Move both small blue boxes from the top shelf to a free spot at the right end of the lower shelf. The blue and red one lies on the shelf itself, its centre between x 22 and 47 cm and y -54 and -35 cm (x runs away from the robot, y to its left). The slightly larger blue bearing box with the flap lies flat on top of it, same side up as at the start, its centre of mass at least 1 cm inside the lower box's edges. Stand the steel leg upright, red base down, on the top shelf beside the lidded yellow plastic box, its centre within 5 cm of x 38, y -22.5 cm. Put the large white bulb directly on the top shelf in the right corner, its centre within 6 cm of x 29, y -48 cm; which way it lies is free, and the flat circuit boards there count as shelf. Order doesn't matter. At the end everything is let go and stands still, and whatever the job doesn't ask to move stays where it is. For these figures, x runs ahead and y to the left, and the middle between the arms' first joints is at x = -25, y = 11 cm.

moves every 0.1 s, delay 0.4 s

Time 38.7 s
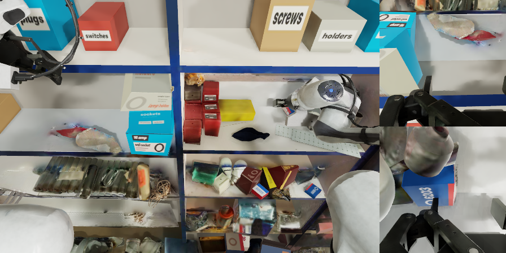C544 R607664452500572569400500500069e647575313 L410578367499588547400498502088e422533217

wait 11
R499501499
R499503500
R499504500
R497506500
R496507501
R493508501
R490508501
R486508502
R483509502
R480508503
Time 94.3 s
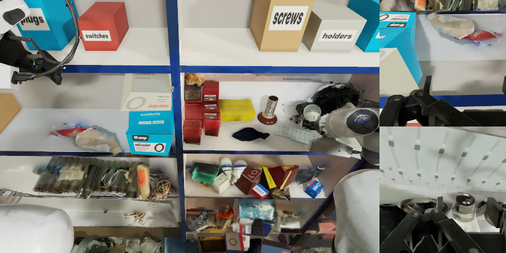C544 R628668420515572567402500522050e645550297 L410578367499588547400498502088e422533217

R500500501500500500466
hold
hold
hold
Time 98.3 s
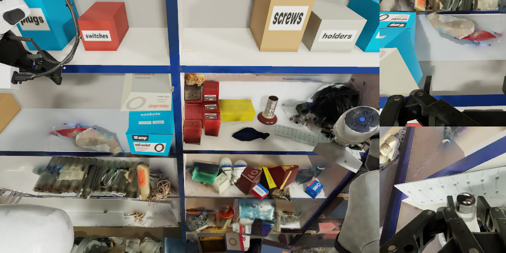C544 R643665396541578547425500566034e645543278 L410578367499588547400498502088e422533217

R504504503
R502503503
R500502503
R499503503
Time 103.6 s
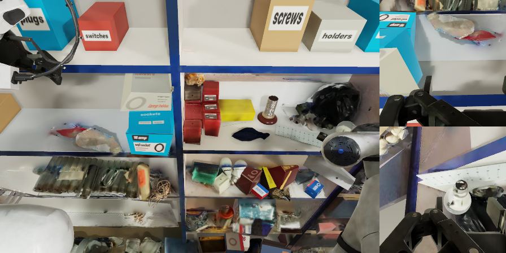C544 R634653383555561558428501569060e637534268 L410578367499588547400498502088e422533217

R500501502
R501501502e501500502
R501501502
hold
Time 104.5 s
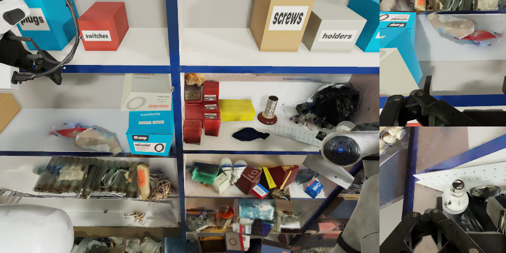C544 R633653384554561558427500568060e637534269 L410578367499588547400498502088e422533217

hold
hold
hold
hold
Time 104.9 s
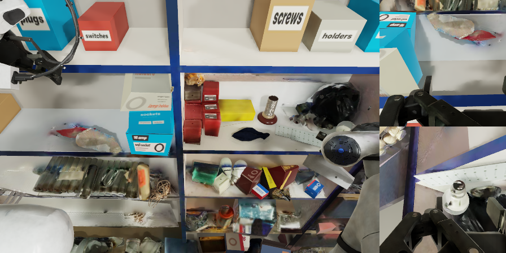C544 R634654384554561558427500569060e637534269 L410578367499588547400498502088e422533217

hold
hold
hold
hold
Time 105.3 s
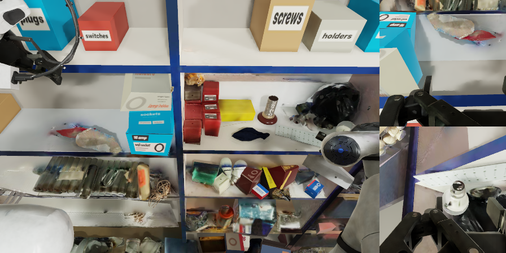C544 R633654384554561558427500568060e637534269 L410578367499588547400498502088e422533217

hold
hold
hold
hold
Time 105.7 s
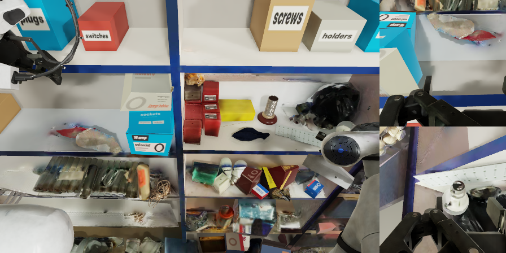C544 R633654384554561558427500568060e637534269 L410578367499588547400498502088e422533217

hold
hold
hold
hold
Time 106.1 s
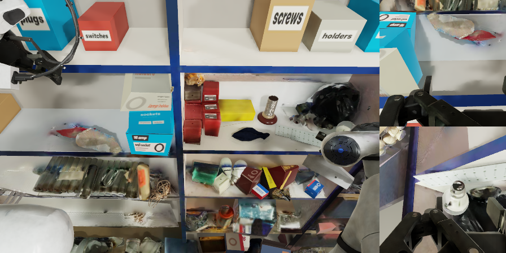C544 R633654384554561558427500568060e637534269 L410578367499588547400498502088e422533217

done
